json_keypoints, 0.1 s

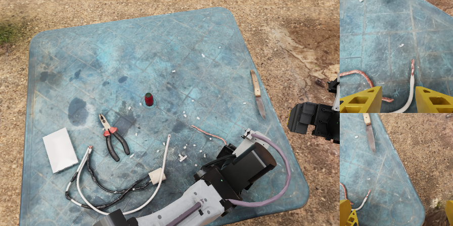R 242 -368 204, 38 -19 -91, -44 -90 0, 93. L 242 -224 63, 46 -52 -72, -75 -66 0, 32. Camera 99 3 698, 44 -9 -90, -20 -98 0
{"right": {"points": [197.0, -345.2, 313.0, 266.8, -316.9, 203.9, 217.3, -418.2, 204.2]}, "left": {"points": [187.5, -161.6, 149.5, 222.7, -241.2, 62.9, 262.0, -206.7, 62.9]}}

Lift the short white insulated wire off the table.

{"right": {"points": [196.9, -345.1, 313.2, 267.0, -316.3, 204.1, 216.9, -418.7, 204.4]}, "left": {"points": [184.6, -178.4, 147.0, 214.5, -261.7, 61.9, 256.0, -230.3, 61.6]}}
